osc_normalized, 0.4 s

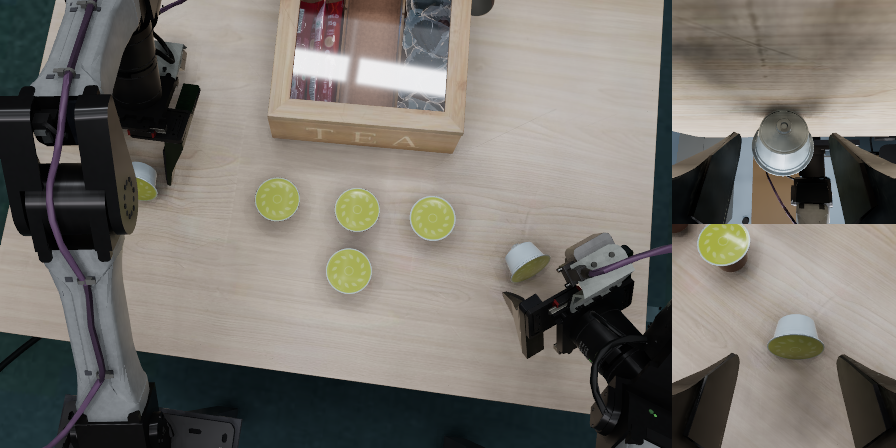R 242 -196 64, 69 53 -49, 60 -80 -3, 80. L 319 295 28, -45 -1 -89, 0 -100 1, 72. Camera 98 21 950, 20 3 -98, 14 -99 0

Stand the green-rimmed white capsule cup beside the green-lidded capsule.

[0.048, 0.033, -0.158, 0.000, -0.003, 0.004, -0.85, 0.039, 0.004, -0.018, 0.008, -0.129, 0.000, -0.80]
